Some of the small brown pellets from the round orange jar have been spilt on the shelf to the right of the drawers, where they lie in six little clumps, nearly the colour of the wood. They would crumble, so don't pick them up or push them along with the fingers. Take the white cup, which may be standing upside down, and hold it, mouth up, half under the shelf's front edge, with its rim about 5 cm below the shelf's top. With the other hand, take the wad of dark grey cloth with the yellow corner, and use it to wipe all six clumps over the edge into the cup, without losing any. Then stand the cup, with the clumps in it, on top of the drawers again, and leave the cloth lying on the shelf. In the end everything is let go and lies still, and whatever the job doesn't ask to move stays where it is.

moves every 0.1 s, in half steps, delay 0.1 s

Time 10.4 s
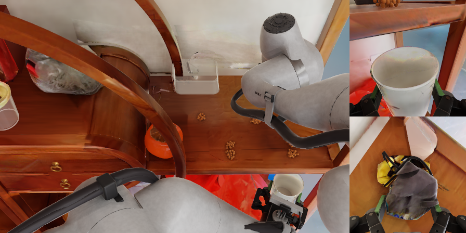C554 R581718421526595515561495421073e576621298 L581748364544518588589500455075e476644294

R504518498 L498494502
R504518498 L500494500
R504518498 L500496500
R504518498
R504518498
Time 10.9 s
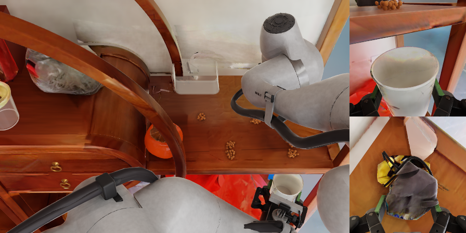C554 R581718421526595515561495421073e576620297 L580747364544518588590500456075e476644294

R504518498
R509516483498482500490 L502500502
R513514465498462500490 L504500502
R512512449498456502490 L504500502
R506510440496458502490
R504508450498458502490
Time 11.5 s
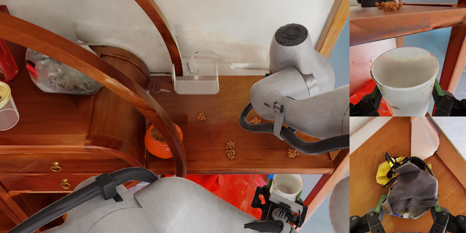C554 R583719415522595521579495439072e577616290 L581747365544518588590500456075e476644295

R505506452498456502490
R506504450498456500490 Le495506512
R505502452498458502490 Le493506514
R503502454500456502490
R505500456500456502490
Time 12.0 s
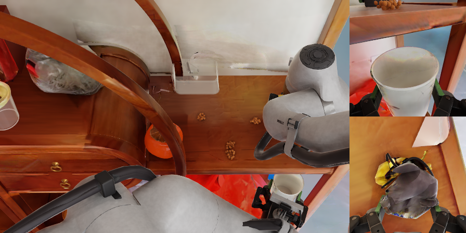C554 R585718404513595527597494476072e578610279 L581747365543518588590500456075e476645296

R503500462500470502490 L502498496
R498502466500482502490
R494502472500492500490
R494504468
R492504449
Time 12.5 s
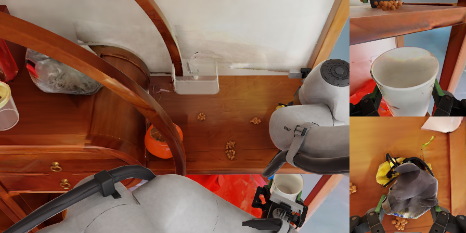C554 R585718395506596529600495495072e576606270 L581747365544518588590500456075e475645296

R491504435
R491504429
R491504433
R492504445 Le495504510
R492504449 Le493506510
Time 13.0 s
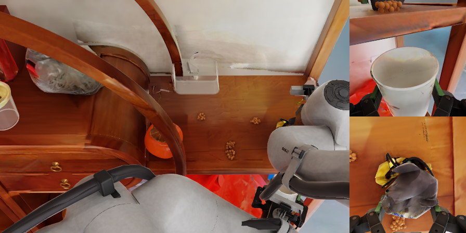C554 R584718380507596529600495495072e571604258 L581747364544518588590500456075e475645296

R493504453
R493504455
R493502455
R493500457
R496500476
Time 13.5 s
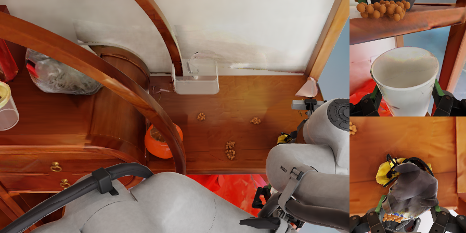C554 R582718369507596529600495495072e567603248 L581747364544518588590500455075e474645297

R499500492
hold
R500500504
R500500504
R500500504
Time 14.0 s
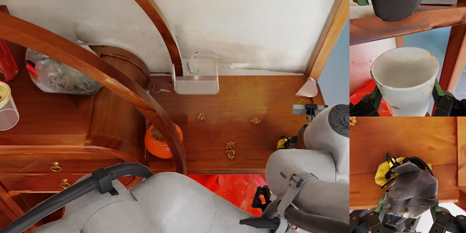C554 R582718367507596529600495495072e566603245 L581747364544518588590500456075e474645297

hold
hold
hold
hold
R502498528 L482500501
R506496557 L462500501500498500490
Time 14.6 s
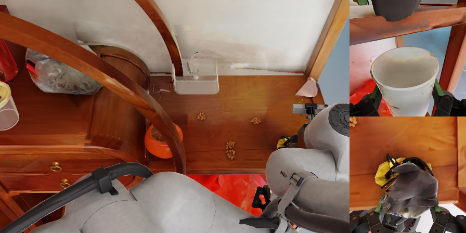C554 R582718368506596529600495496072e567603247 L581747365544518588590500456075e474645297

R511498593 L448498500500496500490
R515500605 L452494499
R506498609 L456496497502496500490
R503498604 L452498499
R487498601 L452498499500496498490
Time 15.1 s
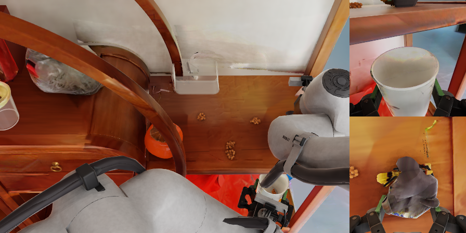C554 R584718392506596529600495496071e574606267 L569747365541518589591501458075e470640297

R473498600 L452496499
R455498593500498500490 L452494501500496500490e475484506
R450498585 L452498499e475486508
R436500552 L472498500
R424500527 L492496499
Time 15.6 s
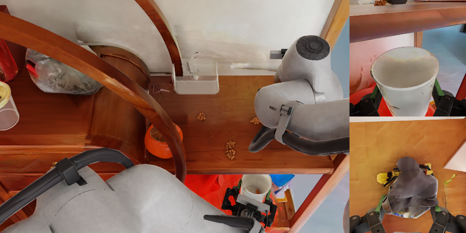C554 R574718415505596529600496497071e579613286 L558747365538518591592500461075e466637298

R438500498500498498490 L504494496
R463502485
R490504473 L496498500e491504511
R493504461 L496498500e489506513
R492504441
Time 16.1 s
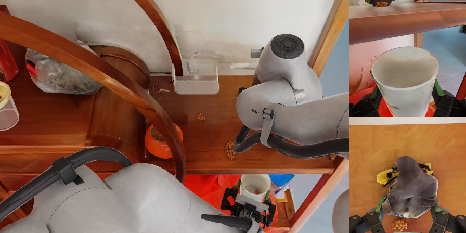C554 R563718414505595529600495498071e576613286 L558747365538518591592500461075e465636298

R493504427
R492504419
R494504421
R495504425 L498502504
R493504425
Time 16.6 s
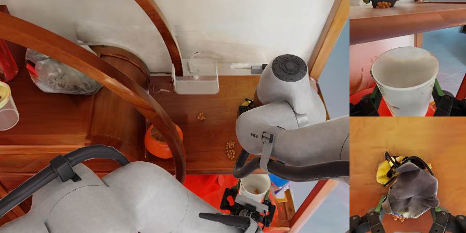C554 R561718398506595529600495498071e573607273 L557747365538518591592500461075e464637300

R493504425 Le491508513
R493504423 Le491506513
R493504423
R493504423
R495504433 L502498496
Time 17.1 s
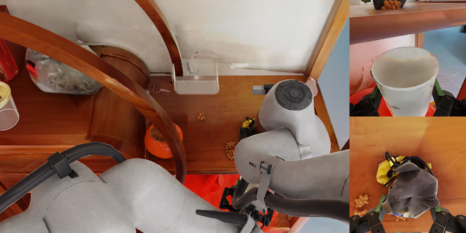C554 R560718380506595529600495498071e568604258 L557747365538518591592500461075e463638301

R496504442
R497504452 L496498502
R497500454
R498500472
R501500488 Le495506508
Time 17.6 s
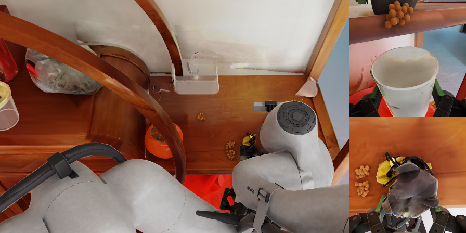C554 R558718368505595529600495498071e566603246 L557747365538518591592500461075e463637301

Le495506508
hold
hold
hold
hold
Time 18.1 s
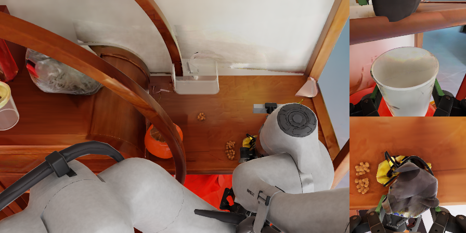C554 R558718368505596529600495498071e566603245 L557747365538518591592500461075e462638302

hold
hold
hold
hold
R504498530 L486500501500498500490
R506496561 L472500500
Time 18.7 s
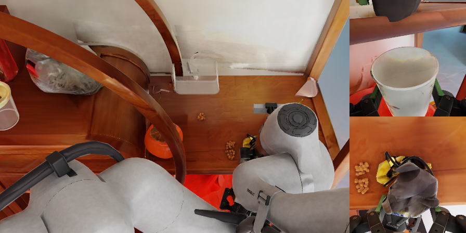C554 R559718368506595529600495498071e566603247 L557747365538518591592500461075e462637302

R501500598 L462500499
R494502610 L464496497500498498490
R469500602500496500490 L466496500
R449500591500494500490 L464498497500496500490
R424500553500494500490 L464496499
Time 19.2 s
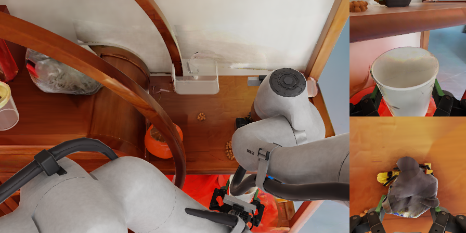C554 R556718392505596529600495500071e570605267 L549747365536518591593500463075e459635302

R414502522500494500490 L464496499e480490503
R434502491 L464498499500498500490e480492505
R459504481500498500490 L462498499
R488504471 L480496497
R493504457 L494494496
